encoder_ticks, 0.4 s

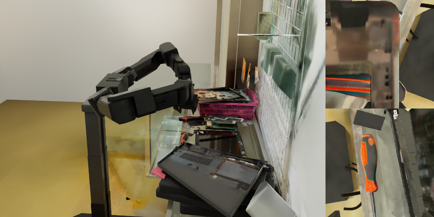R joints -120 62 108 -94 -114 48 70, 506 -244 183, 9 53 -85, 98 -18 0, 57. L joints 115 -41 -104 115 109 3 -65, 487 85 121, 12 -32 -94, -93 -37 1, 17. Torso joints 40. Base. Camera 543 -1787 759, -9 94 -34, 100 10 0
681,2753,3280,979,756,2598,2841,57,3357,1585,863,3352,3287,2077,1308,17,40,0,0,2048

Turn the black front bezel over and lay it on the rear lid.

693,2753,3275,986,722,2636,2785,58,3390,1584,911,3364,3266,2024,1300,0,40,0,0,2048
